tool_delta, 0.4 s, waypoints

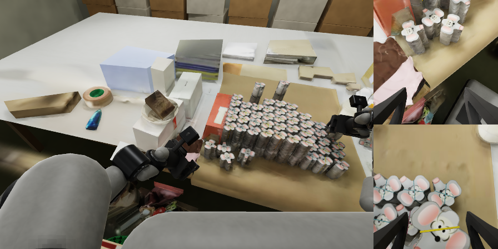R 599 541 500, 18 76 62, 96 0 -28, 66. L 8 523 339, 59 70 39, 56 -1 -83, 67. Base. Camera 645, 0 72 69, 100 1 0

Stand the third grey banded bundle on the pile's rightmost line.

R509494440500502499501 L500500500500500500501 B500500500
